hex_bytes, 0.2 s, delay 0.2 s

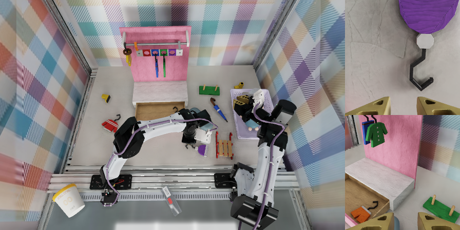R 264 624 426, -59 18 78, 79 -4 61, 17. L 93 880 359, 16 99 5, -22 8 -97, 20. Camera 954, 0 87 50, 100 1 0

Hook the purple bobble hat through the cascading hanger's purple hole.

7FC7FD8017F77F4804D487FB8007FB7F57FF7F5CB6
